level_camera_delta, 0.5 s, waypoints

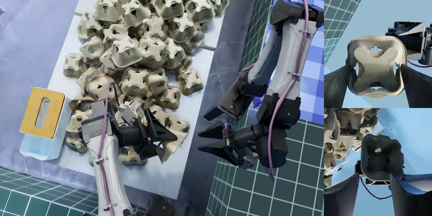R 122 713 19, -81 53 -27, -11 -59 -80, 48. L 13 719 17, 85 51 11, 41 -77 49, 78. Camera 919, 0 99 17, 100 0 0

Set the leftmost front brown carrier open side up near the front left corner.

R498517506505501498501 L500499501500500499460
